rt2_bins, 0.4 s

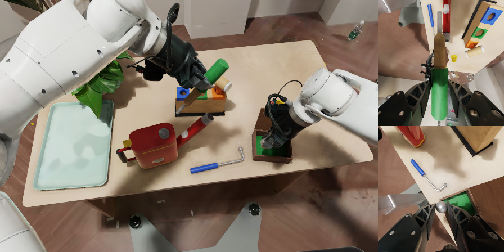R 400 -206 118, -3 34 -94, 81 -54 -22, 22. L 467 -16 357, -3 -69 -72, 99 8 -12, 30. Camera 93 63 817, 48 -4 -88, -8 -100 0

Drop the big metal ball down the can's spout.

0 158 182 186 172 135 146 255 128 128 128 128 128 128 255
